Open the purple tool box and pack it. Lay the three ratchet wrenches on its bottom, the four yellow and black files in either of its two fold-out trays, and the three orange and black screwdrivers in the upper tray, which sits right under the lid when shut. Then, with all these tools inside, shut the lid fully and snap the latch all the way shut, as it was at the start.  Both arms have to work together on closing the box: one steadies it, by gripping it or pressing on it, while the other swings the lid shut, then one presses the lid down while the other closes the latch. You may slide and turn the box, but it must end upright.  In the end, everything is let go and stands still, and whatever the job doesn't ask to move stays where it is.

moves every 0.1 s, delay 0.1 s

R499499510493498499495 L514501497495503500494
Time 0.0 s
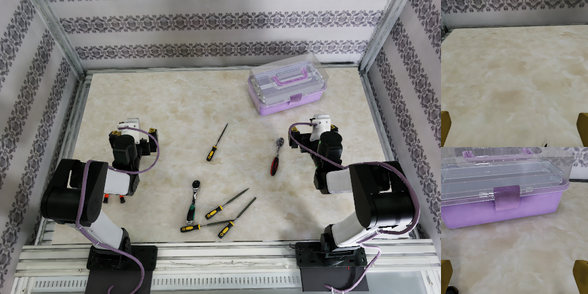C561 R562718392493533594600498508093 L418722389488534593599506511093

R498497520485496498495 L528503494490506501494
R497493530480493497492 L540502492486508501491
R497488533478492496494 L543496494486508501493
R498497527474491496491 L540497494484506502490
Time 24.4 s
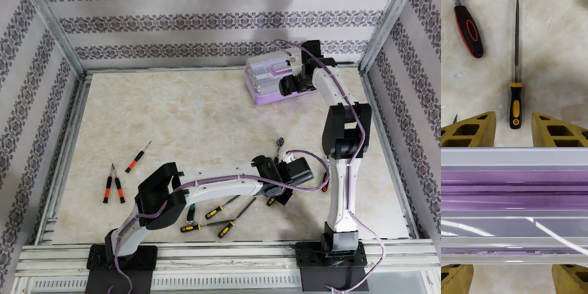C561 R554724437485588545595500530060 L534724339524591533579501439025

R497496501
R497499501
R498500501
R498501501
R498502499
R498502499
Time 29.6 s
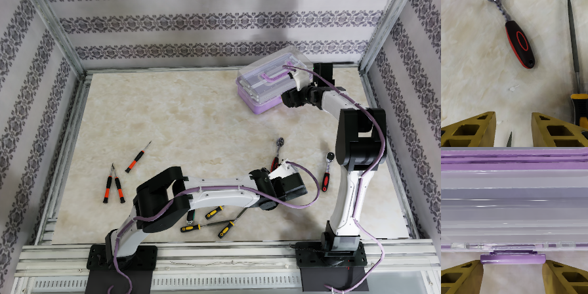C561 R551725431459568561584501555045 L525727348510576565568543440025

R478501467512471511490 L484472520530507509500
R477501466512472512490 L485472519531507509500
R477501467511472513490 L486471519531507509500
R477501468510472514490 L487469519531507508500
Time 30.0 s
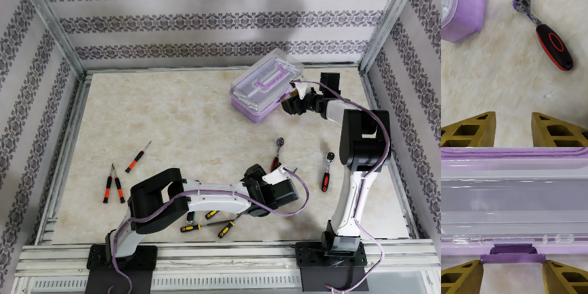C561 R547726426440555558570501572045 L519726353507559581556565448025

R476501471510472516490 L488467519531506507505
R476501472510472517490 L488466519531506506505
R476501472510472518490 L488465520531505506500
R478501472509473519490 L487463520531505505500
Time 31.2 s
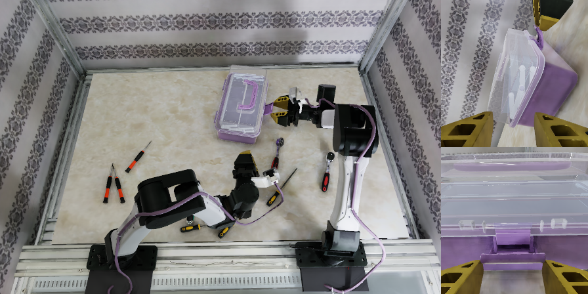C561 R533729416402511519519502598045 L512716364515505599531595490029

R496495488500494503524 L493499501
R501495489500495503524 L495499501
R504494489500495503517 L497499501
R508491491500496503500
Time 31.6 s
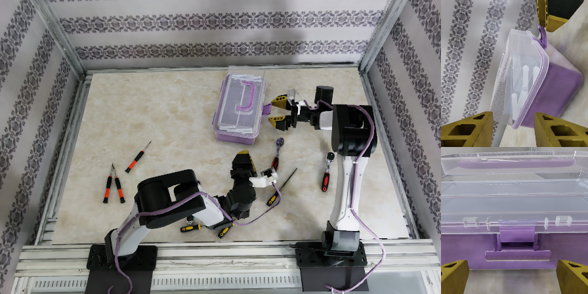C561 R532730415402510516517502599068 L510716364514504599531595492029

R520485490500497503500
R533481489500498502500
R533468487497504501500
R526458484494509500500
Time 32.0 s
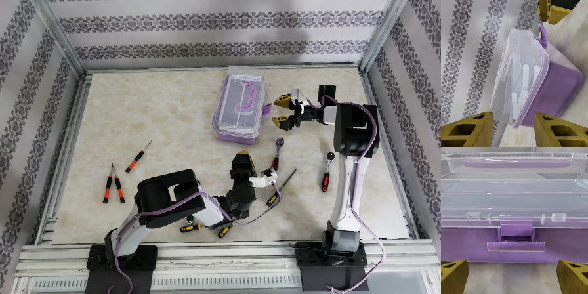C561 R539728416402511518518499598068 L510716364514504599531595492029

R508450480491513500500
R496435488493516497500
R491427500498520494500
R487429504498523493500
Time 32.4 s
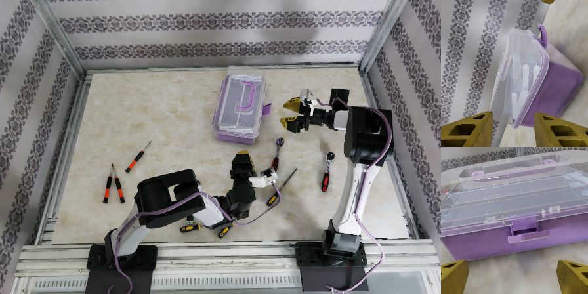C561 R542721409405517528530513595068 L510716364514504599531595492029

R486443502495525493500
R488456501492527493500
R491469500491528493496
R493476498491529493500
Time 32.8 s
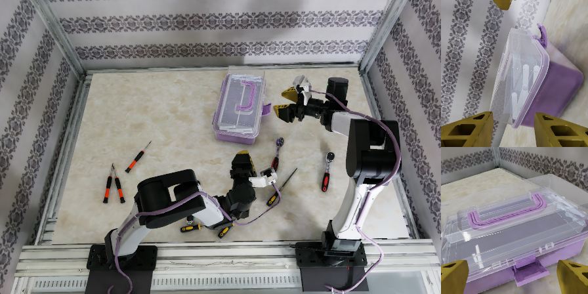C561 R535707410415527545549514586067 L510716364514504599531595492029

R494483497490530493500
R496488496490531493500
R498490495490531492500
R499490494490531492500
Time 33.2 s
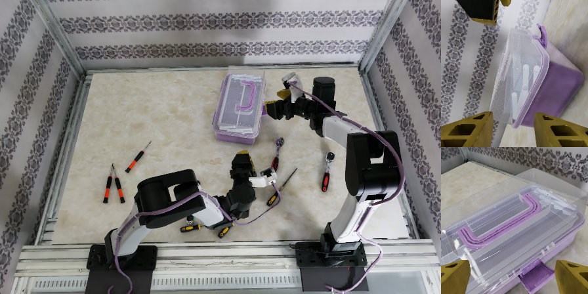C561 R529705409433541561572517568065 L510716364514504599531595492029

R501489494491532492500
R502488494492532492500
R503484495493533492495
R505479498495533493495
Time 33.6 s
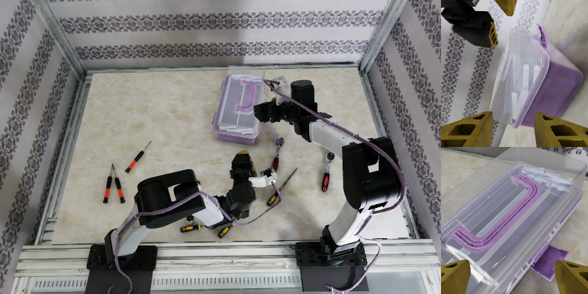C561 R524709406451556567585516550064 L510716364514504599531595492029

R505471500497533493500
R505471500497533493500
R509475500499526496500
R510484499498525495500
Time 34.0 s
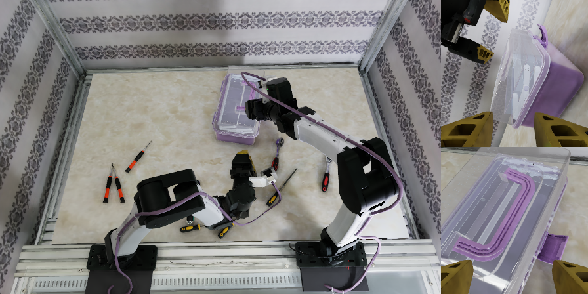C561 R520705405473564572596510527061 L510716364514504599531595492029

R511494497496523495500
R508495497495523494500
R504490496496521495500
R504488495497521495500
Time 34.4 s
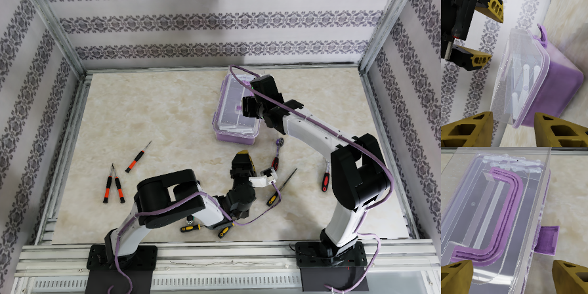C561 R519706405490570571600505509061 L510716364514504599531595492029

R506488495497521495500
R509490494498519496500
R511491495500514497500
R513491495501510498500
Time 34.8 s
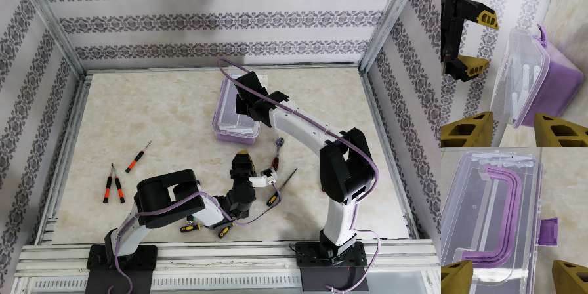C561 R516705405503573568600501495061 L510716364514504599531595492029

R512489497502507498500
R509487499503506499500
R508486501504505500500
R506487501504503500500
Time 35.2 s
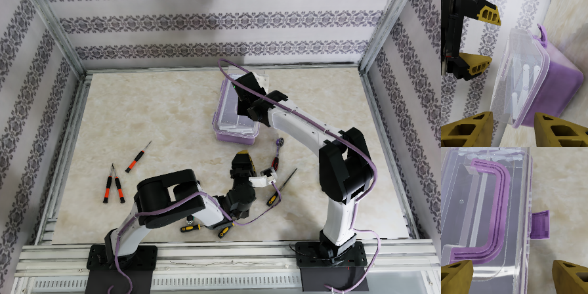C561 R518706404508574567599498490061 L510716364514504599531595492029

R504489500503502500500
R502490500
R501491500
R500491500
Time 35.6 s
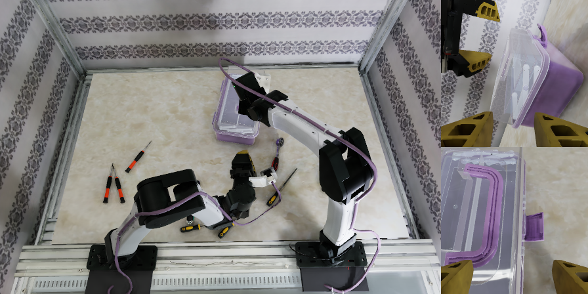C561 R520705404511573567599497487061 L510716364514504599531595492029

R499491500
R500492500
R499493500
R499495499
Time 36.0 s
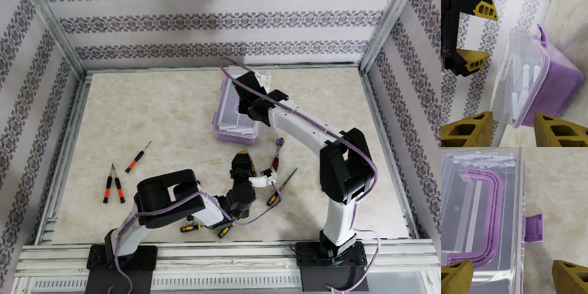C561 R520704404511573568599498487061 L510716364514504599531595492029

hold
hold
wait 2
R498506508500501500500 L506497508500498499500
R497510516500503500500 L513493517500497498500
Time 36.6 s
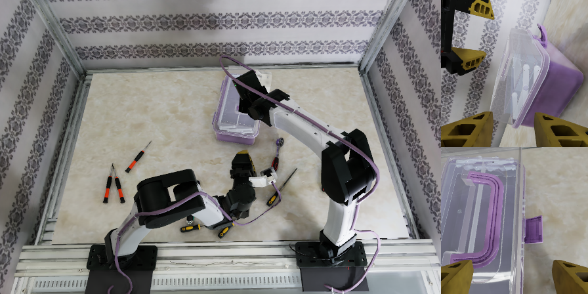C561 R520702404510572569599499487061 L510716364514504599531595492029

R494515524500504500500 L513492516500497498500
R493526529498505499500 L511495511
R496545524496504498500 L506505503
R500555520495503497500 L505506501
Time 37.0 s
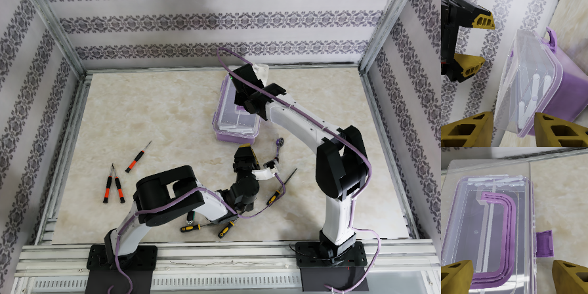C561 R516700410509570571599502485061 L512712368511503599534594493029

R505552512496503498500 L506505501
R508549508498503499500 L505504501
R510542502498503499494 L504505500
R510537500498502498494 L502508499
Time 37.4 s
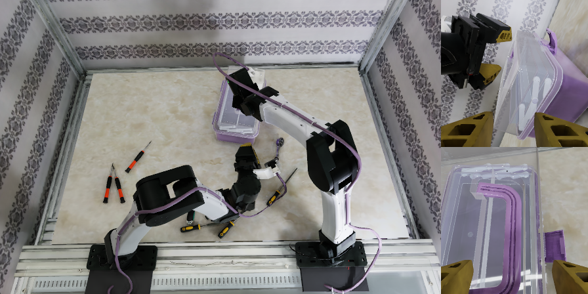C561 R515709412511571570599501485059 L513712369511503599534594493029

R508528502498502499490 L501508499
R507524503498502499492 L501504499
R508524502497502498491
R507524501497502499494
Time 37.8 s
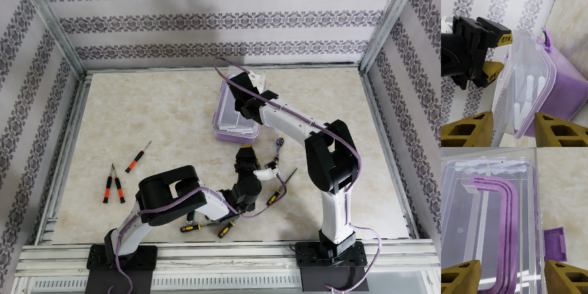C561 R516711412511570570599500484046 L513714369511504599533594493029

R507524502497501499486
R506522503497501499486
R504518503497501499486
R503517501496500499486
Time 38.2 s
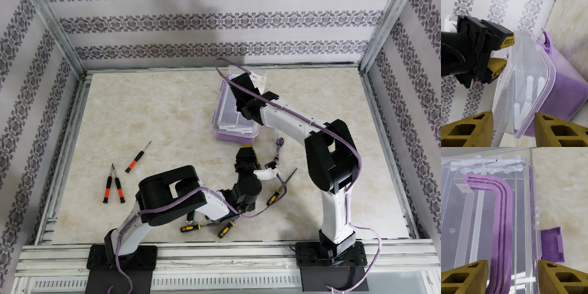C561 R517712413512570571599501483037 L513714369511504599533594493029

R503515500496500499493
R503512500496500498493
R502507499496500496493
R501502498495499493490
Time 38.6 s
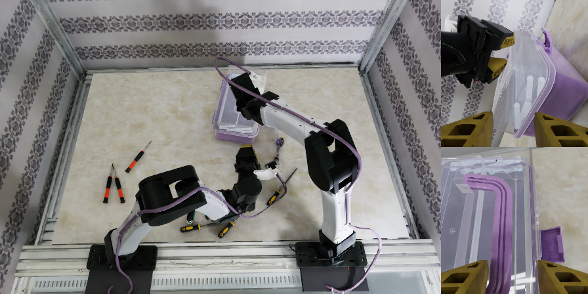C561 R517712413512570571598501483037 L513714369511504599533594493029

R498494495494498486490
R497489492493498481490
R499489490494498482490
R499490487494497481490
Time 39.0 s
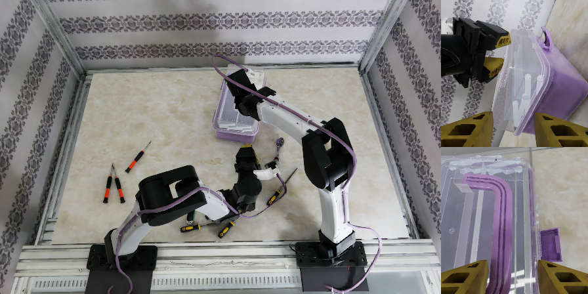C561 R516710414516570569598495482037 L513714369511504599533594493029

R499490487494497481490
R498490488494497481490
R499491489494497482490
R501494489495497485490
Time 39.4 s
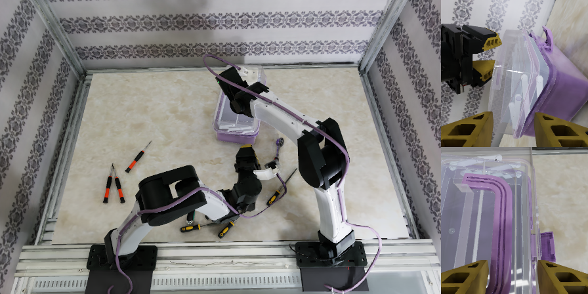C561 R515707412523570568597484483037 L513714369511504599533594493029

R501495489495497485490
R500494489495497485490
R499493490495497484490
R500494490495497485490
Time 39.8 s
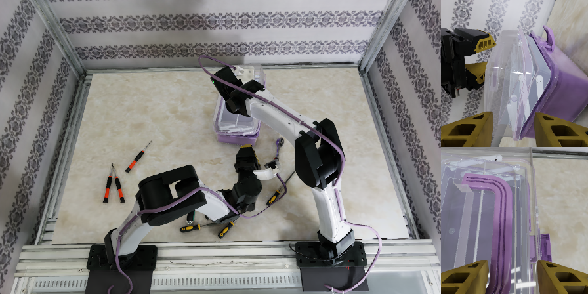C561 R513705411528569567596476484037 L513714369511504599533594493029

R501497491496497487490
R503498491496497489490
R503499492496497490490
R502499492496497490490
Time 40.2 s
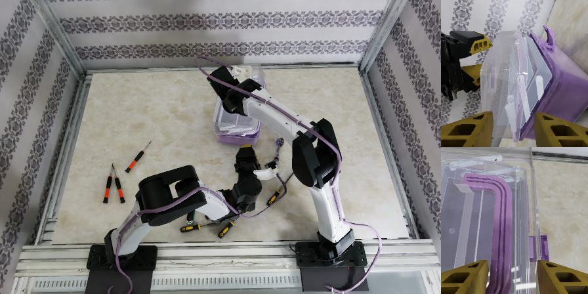C561 R513704411529568567595474485037 L513714369511504599533594493029

R502499493497497491490
R502499494497498492490
R503501495497499494490
R504502496497499495490
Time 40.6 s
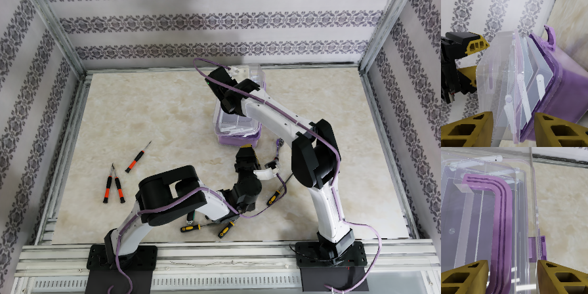C561 R512703410531567568594469487037 L513714369511504599533594493029

R504504497497500497490
R504505498498500498490
R504505498498500498490
R504505498
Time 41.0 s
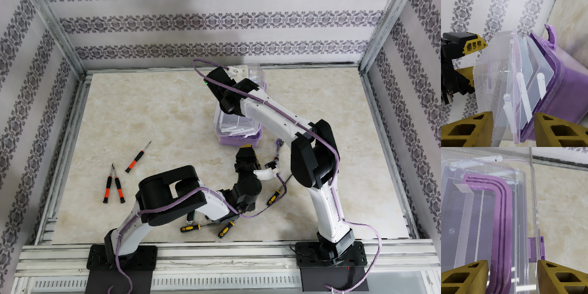C561 R512702410532566568594468488037 L513714369511504599533594493029

R503505498
R503505498
R502505498
R502505498 L504501508
R502505498 L507503516500501500500
R502504498 L508506522500502501500
R502505498 L504513527499503503500
R501504497 L502516527499504504500
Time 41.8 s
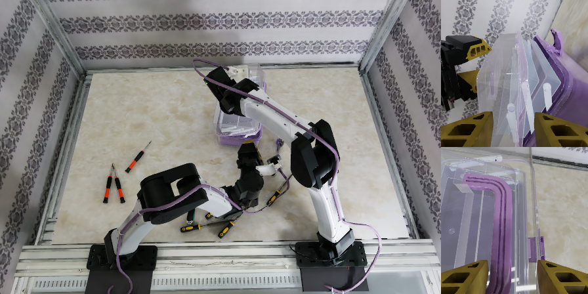C561 R512702410532566568594468488037 L514713373509502600536593494029

R501504497 L504515524499505504500
R502504498 L506512517499506504500
R502504498 L507509514499506504500
R502504498 L507507513499505504500
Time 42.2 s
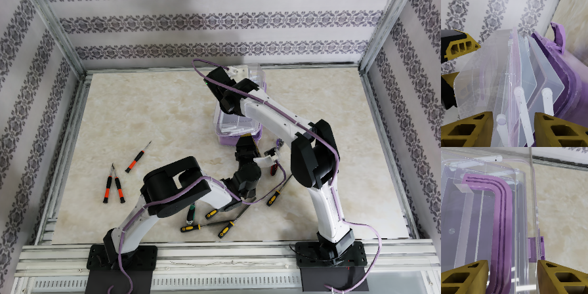C561 R512702410532566568594467488037 L513715380510503599535593494029

R501504498 L506507513499504504500
R502504498 L504509511499504505500
R502504498 L503510510499503505500
R501504498 L502509510499503505500
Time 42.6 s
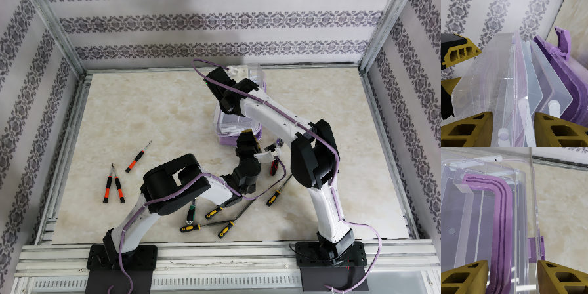C561 R512702410532566568594467488037 L514714383511503599536593494029

R501504498 L502508508499503505500
R501504498 L501507508499503505500
R501504498 L501507507499503505493
R501504498 L501507506499503505493
R502504498 L501507506499503505486
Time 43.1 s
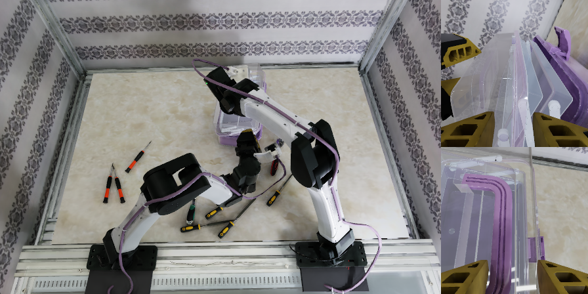C561 R512702410532566568594467488037 L514714383511502599536593494023

R502504497 L501508506499503505487
R502504497 L501508506499503505489
R501504497 L501508506499503505492
R502504497 L500508505499503505494
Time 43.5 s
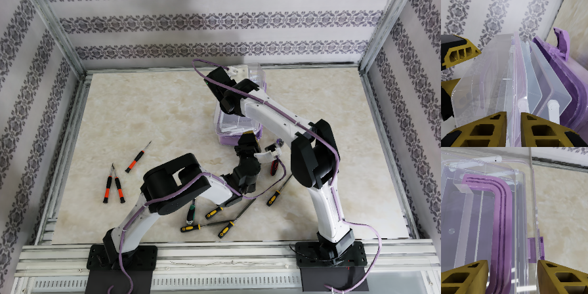C561 R513702410532566568593467487037 L514715383512503599535593493004

R501504496 L499506505499502504500
R501504496 L499506505499502503500
R501504496 L499506505
R502504496 L499506504
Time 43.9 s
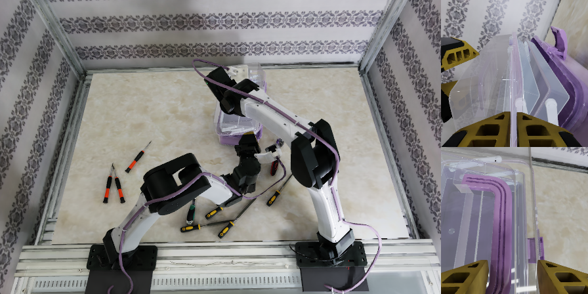C561 R513702410533565568593467487037 L515715383513503599533594493002

R501504496 L499505503
R500504496497500500490 L498505503
R500504495497500500490 L498505503
R500503495497500500490 L498505503
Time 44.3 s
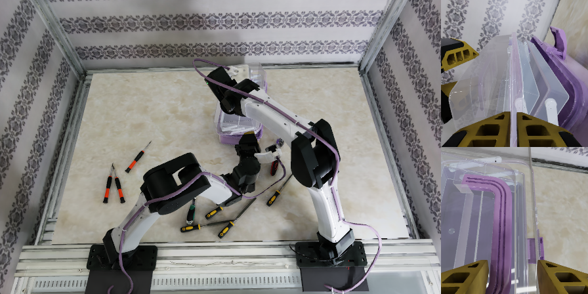C561 R513702411533565568593467487037 L515715384513503599532594493002

R500503495497500500490 L498505502
R499503495497500500490 L498505502
R499503495497500500490 L498505503
R500503495497500500490 L498505502
R500503495497500500490 L498505502
R499503495497500500490 L498505502
R501502497497500500515 L499504502499500499498
R503500499497500500515 L499502501498501496498
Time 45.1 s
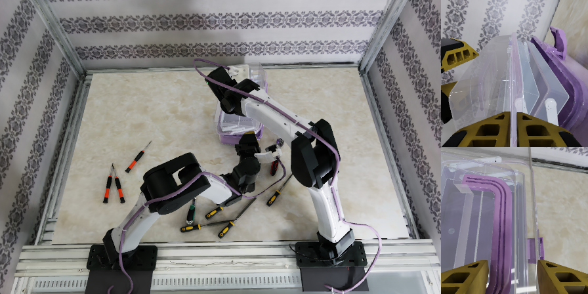C561 R514702410533565568593466487038 L515715384514503599532595492002

R501495500497499501511 L499500501499501495498
R495489504500499504500 L498495500499499491498
R490477502503499510500 L497494499500499490498
R486467501507500515500 L497493499500498490498
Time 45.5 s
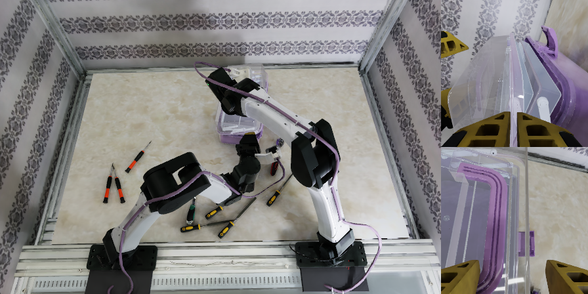C561 R516702409537566565591460488050 L516717384516506599528596490003

R485453501510500520500 L497493499500498490498
R485439501512501524500 L497493499500498490498
R483425501515501528500 L497493499500498490498
R481428506517501527500 L497493499500498491498
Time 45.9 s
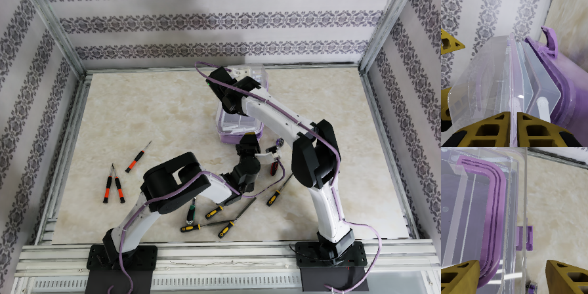C561 R517701406537569562591460491050 L515717384516505599529595490003

R479432512520502527500 L498495498500498493498
R477423515523503530500 L499497496499499495498
R476427517523503530500 L500499496499500497498
R477428518524503529500 L500500496
